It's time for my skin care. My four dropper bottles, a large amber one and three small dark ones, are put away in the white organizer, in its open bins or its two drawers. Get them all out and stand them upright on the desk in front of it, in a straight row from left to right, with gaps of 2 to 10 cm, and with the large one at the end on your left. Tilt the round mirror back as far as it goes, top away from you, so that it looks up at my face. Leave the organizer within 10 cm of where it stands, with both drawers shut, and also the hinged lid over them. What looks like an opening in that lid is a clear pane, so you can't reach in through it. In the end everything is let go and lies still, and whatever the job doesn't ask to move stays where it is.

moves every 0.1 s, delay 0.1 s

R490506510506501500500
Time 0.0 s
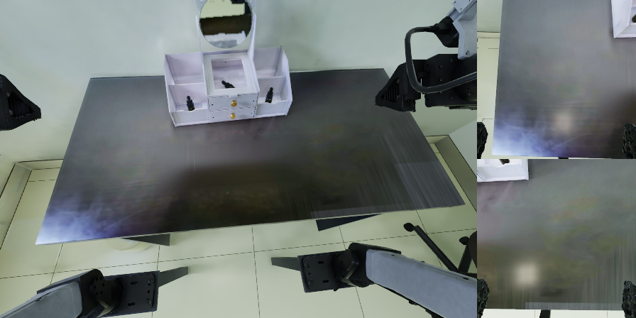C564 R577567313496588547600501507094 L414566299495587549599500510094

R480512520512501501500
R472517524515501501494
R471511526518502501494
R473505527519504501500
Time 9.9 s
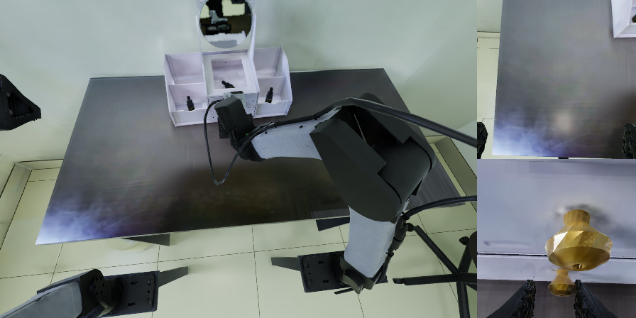C564 R502636355488558580599500515028 L414566299495587549599500510094

R498499500500500500488
R496499499500499500488
R496499499500499500489
R496499499500499500494
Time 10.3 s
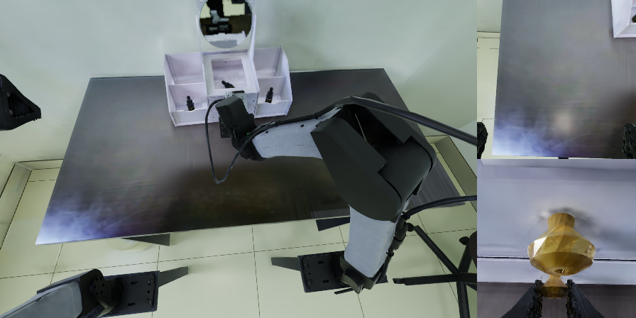C564 R503636356489558581599500514019 L414566299495587549599500510094

R496499499500499500494
R498499489501499501494
R500498479501500501504
R504499466
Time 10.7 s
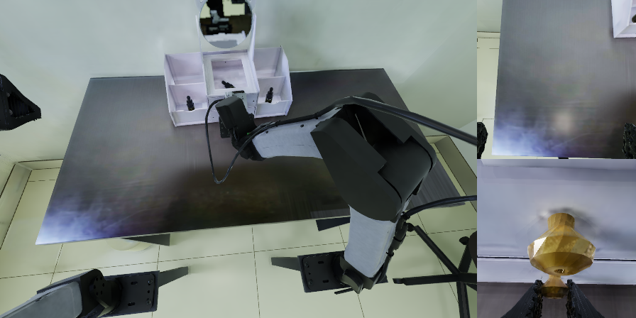C564 R503636356489558581599500514019 L414566299495587549599500510094

R507500452
R507500453
R507500452
R507500450
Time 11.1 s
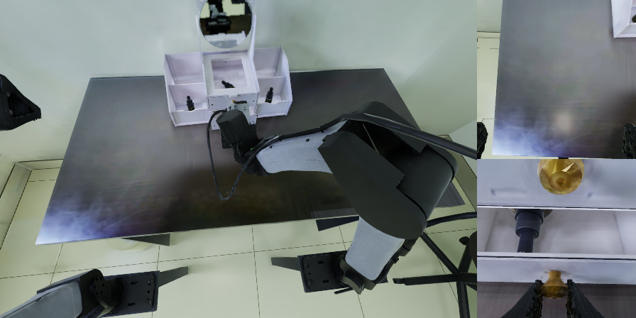C564 R504636346489556582599500514019 L414566299495587549599500510094

R508501447
R508501446
R508501446498500500500
R507501450
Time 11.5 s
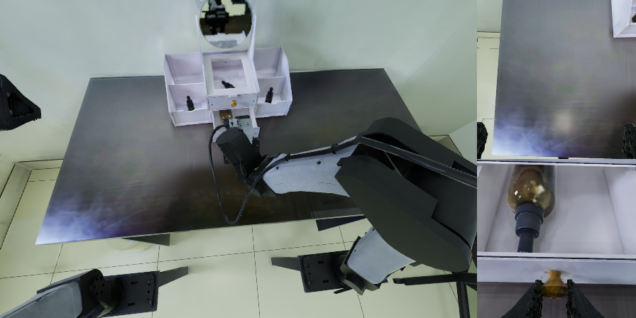C564 R506635333489556582599500513019 L414566299495587549599500510094

R507502453
R506502460
R507502463497499500500
R507501468497498500500
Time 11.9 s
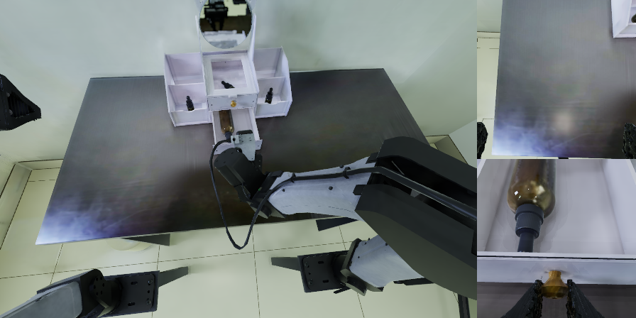C564 R507635323489556582599500513019 L414566299495587549599500510094

R507502470497498500500
R506501477497498500500
R505501482497499499500
R504501485497499499525
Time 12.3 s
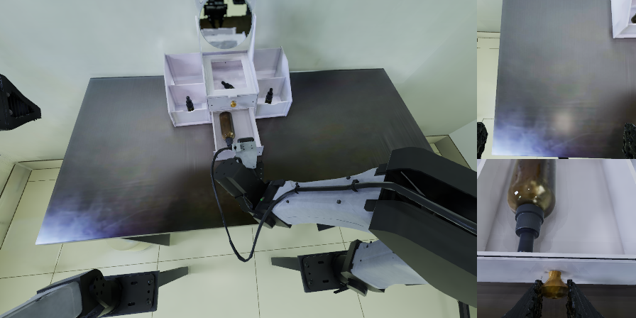C564 R508635318489556582599500513019 L414566299495587549599500510094

R505501485497499499525
R505501487498499499516
R508499491
R509499492
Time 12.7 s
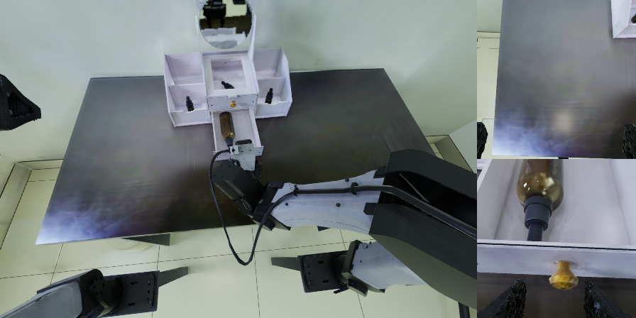C564 R506636316488556582599499515043 L414566299495587549599500510094

R509499492
R510485487496501499500
R511471482493501499500
R509454490489501499500
R505445502486501498500
R507448509482500495500
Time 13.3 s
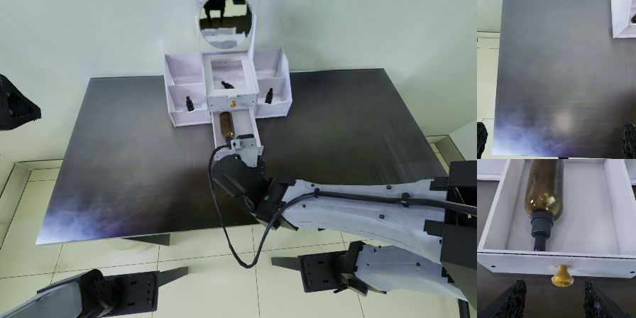C564 R505625315486559579599502516043 L414566299495587549599500510094

R515457508478501492500
R519480496481499490500
R519497486485498490500
R519513480488498490500
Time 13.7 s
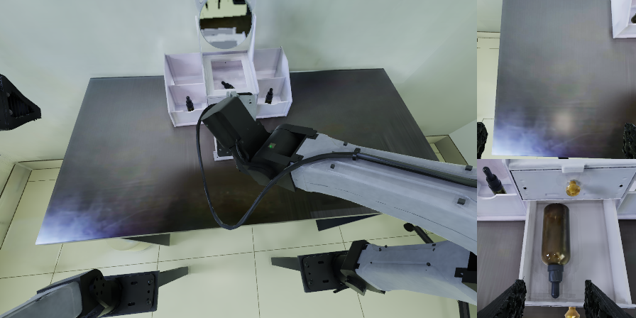C564 R503608323486568572599506514043 L414566299495587549599500510094

R517511483492499492500
R513504488495500495500
R511501491497500497500
R510500492498500497500
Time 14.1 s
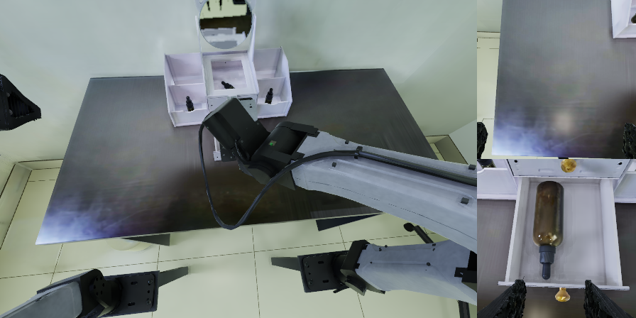C564 R505612320489573567599502515043 L414566299495587549599500510094

R510500493498500498500
R510500493498500498500
R510499493498500497500
R510499493499501497500
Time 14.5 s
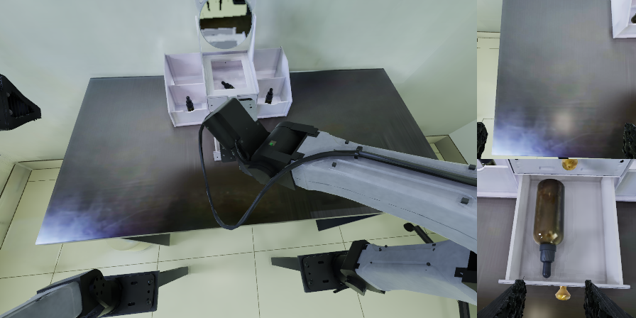C564 R505612320488574567599502515043 L414566299495587549599500510094

R510499493499501497500
R510499493499501497500
R511499494499501497500
R511499494499501497500
R510499493499501497500
R510499493
R510499494
R510499494
R510499493
R510499494
R510499493499501497500
R510499493
R510499493
R511499494
R524493495503500498500 L510507507499497501500
R537487497508499499500 L521514514497494502500
R549484497511499500494 L530521519497494503500
